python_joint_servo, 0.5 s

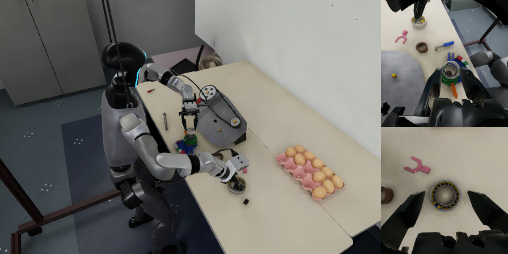R joints -32 -87 33 7 95 33 -4, 320 -318 51, 65 2 -76, 1 -100 -2, 80. L joints -86 49 -81 1 -55 14 -45, 250 -26 87, -21 -75 -63, -97 25 2, 35. Camera -68 -805 863, 28 68 -67, 93 -38 0
right.servo_j([-0.554, -1.527, 0.582, 0.130, 1.653, 0.574, -0.067])
right.gripper.move(0.080)
left.servo_j([-1.505, 0.851, -1.410, 0.009, -0.955, 0.238, -0.791])
left.gripper.move(0.035)

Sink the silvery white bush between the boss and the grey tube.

right.gripper.move(0.082)
left.servo_j([-1.489, 0.839, -1.424, 0.012, -0.944, 0.240, -0.769])
left.gripper.move(0.000)
